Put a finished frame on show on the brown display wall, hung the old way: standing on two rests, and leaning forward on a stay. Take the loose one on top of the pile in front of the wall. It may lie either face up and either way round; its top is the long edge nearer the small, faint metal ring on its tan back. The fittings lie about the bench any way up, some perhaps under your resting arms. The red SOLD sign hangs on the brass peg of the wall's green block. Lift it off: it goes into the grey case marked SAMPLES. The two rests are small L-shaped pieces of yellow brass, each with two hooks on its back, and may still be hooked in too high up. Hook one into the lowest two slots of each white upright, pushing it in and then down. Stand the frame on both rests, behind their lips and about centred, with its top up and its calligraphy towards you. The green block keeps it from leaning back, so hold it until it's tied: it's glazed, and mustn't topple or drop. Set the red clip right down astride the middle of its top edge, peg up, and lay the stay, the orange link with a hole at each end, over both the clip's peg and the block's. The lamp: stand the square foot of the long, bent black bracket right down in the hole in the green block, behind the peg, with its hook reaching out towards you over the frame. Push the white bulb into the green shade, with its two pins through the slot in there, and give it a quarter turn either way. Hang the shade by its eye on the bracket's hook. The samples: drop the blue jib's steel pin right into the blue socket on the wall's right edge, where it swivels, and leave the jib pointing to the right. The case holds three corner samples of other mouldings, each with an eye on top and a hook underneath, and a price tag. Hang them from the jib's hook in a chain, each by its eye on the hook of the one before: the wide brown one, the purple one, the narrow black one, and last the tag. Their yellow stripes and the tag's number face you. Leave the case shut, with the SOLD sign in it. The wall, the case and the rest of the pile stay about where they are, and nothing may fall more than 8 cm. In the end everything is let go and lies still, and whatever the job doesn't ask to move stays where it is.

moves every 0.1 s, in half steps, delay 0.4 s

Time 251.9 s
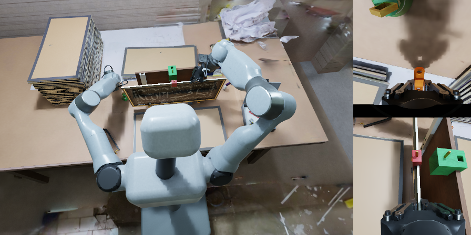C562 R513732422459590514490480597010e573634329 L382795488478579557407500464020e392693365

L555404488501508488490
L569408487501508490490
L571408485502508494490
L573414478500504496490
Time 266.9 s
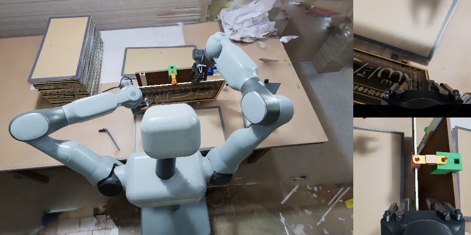C562 R515722419472595517490480597039e567629322 L443742399493591540407508465031e378649318

L452556478492496501500
L452556478490494499500
L452558478490494499500
L452556480492494501500
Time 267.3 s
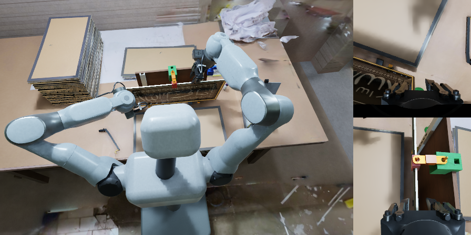C562 R515722419472595517490480597039e567629322 L433752395491593535408506461031e373653315

L454558477492494499500
L454558479492494499500
L454558477492494499500e485518489
L454556477492494499500e485516489
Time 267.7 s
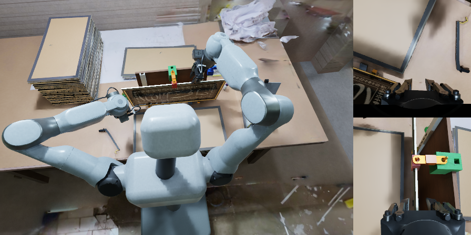C562 R515722419472595517490480597039e567629322 L422762392490595530410503457031e367659313

L452554480492494499500
L454556481494494498500
L454558479494492498500
L454558477492492499500
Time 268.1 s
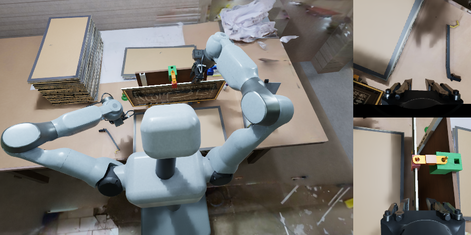C562 R515722419472595517490480597039e567629322 L413773388489596524412502453031e362664311

L456552481492494499500
L473534488496496498500
L479528492496496498500
L479528492e498504500
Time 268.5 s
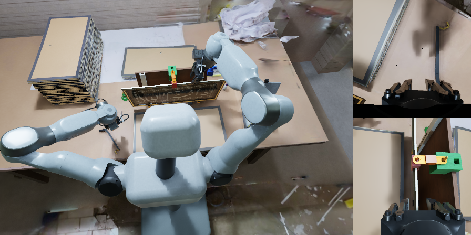C562 R515722419472595517490480597039e567629322 L403784384489597519414501449031e359669309

L477528490496498498500
L481524489
L484518495498496500500
L490516495
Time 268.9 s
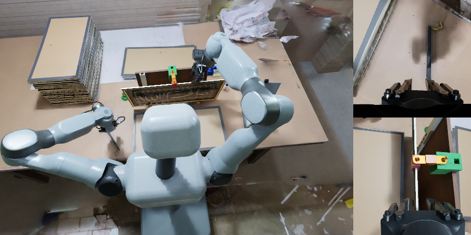C562 R515722419472595517490480597039e567629322 L397791382490598516416500446031e356673307

L492514495
L492512497
L494510496
L494510496498498498500
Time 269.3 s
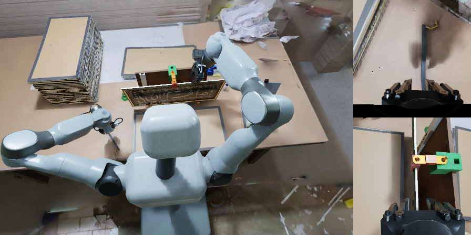C562 R515722419472595517490480597039e567629322 L394795381490599514416499445031e356674307

L494510494
L494510496
L498506498
L498504498
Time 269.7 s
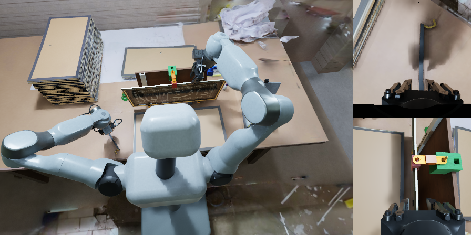C562 R515722419472595517490480597039e567629322 L392797380490599513417499445031e355675307

hold
hold
hold
hold
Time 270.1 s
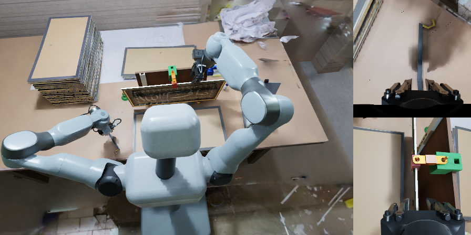C562 R515722419472595517490480597039e567629322 L392798380490599513417499444031e355676307

L498514500
L496524502
L494526500
L496514502
L498512504
L500512504
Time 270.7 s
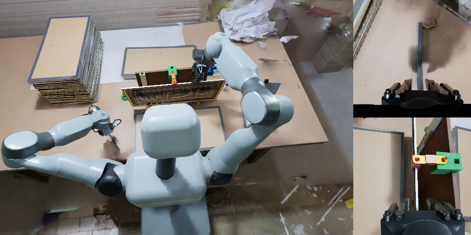C562 R515722419472595517490480597039e567629322 L391800380491599513417499444031e355676307

L498512502
L500510504
L498508504
L498508504
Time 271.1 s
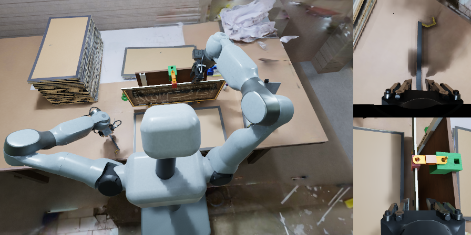C562 R515722419472595517490480597039e567629322 L390804380491599512417499444031e355677309

L498510504
L500506502
hold
hold
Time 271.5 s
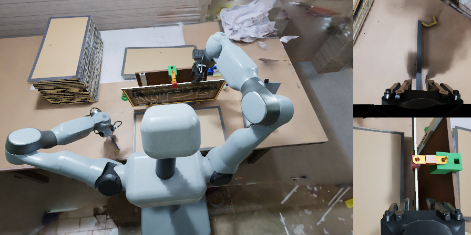C562 R515722419472595517490480597039e567629322 L390806380491599512417499444031e355678311

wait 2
L500500502500500500470
L500500500500500500470
L500500500500500500481
L500500500500500500490
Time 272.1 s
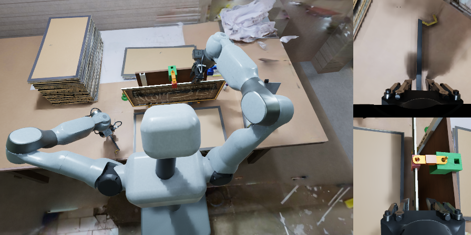C562 R515722419472595517490480597039e567629322 L390807380490599512417499444031e355678312

L500500500500500500490
L500500500500500500490
hold
hold
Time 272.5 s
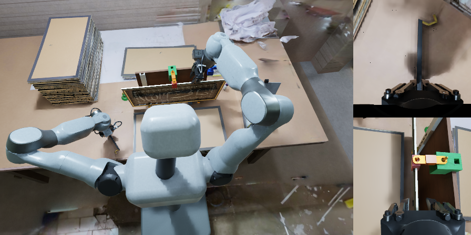C562 R515722419472595517490480597039e567629322 L390807380490599512417499444011e355678311

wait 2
L504456502500500498490
L508412501502500496490
L527394512505502490490
L543400513505502484490e502476448
L547402516505500482490e505474456
L545404515505500482490
L550402518504502480490
L554404518504502478490
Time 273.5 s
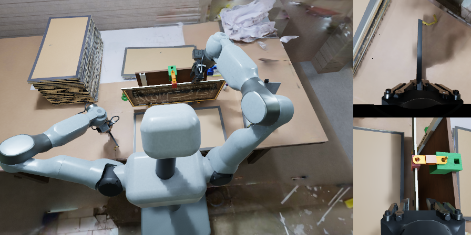C562 R515722419472595517490480597039e567629322 L394791381497599513417505444011e354675302

L552404518506502477490
L554406518506502477490
L558408518506500477490e513474487
L558410518506500477490e515472491
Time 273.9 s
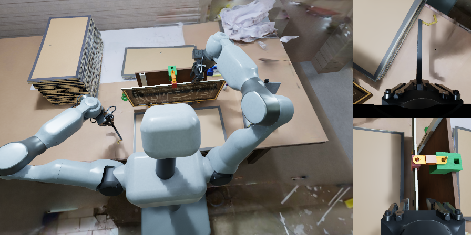C562 R515722419472595517490480597039e567629322 L406771383512598514418518445011e355672294

L560410518506502477490
L562410519504502476490
L566412519504502474490
L566416521506500473490
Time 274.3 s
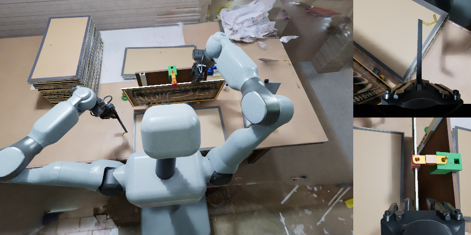C562 R515722419472595517490480597039e567629322 L419752386530594517423534447011e357668291

L570420521506500471490
L572420523506502471490
L574426526506502471490
L576428528506502469490e500502530
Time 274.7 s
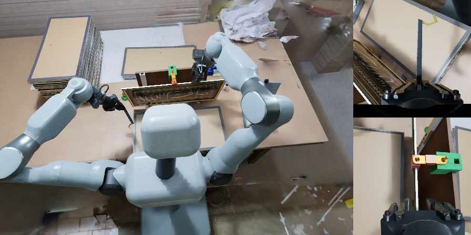C562 R515722419472595517490480597039e567629322 L433733389547586519430550449011e359664290

L579434532504502468490e499506536
L581436538505502465490
L569452537504502470490
L557464534504502476490
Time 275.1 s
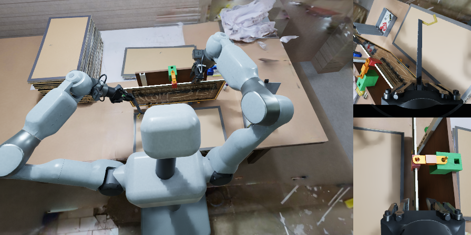C562 R515722419472595517490480597039e567629322 L449716394565573522442566452011e360662294

L553468534504500478490
L555470536502502476490
L553476540502502476490e504512552
L549478542502500476490e504518552
